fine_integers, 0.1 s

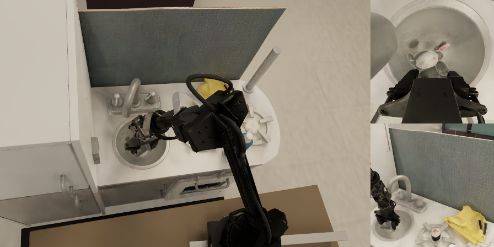R 257 194 16, 1 -1 -100, 32 -95 1, 44. Camera -6 249 765, 40 -21 -89, -6 -98 21
25692,19408,1577,30892,5148,77,4436

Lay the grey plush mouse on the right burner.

26690,18182,3630,30846,5083,-102,0
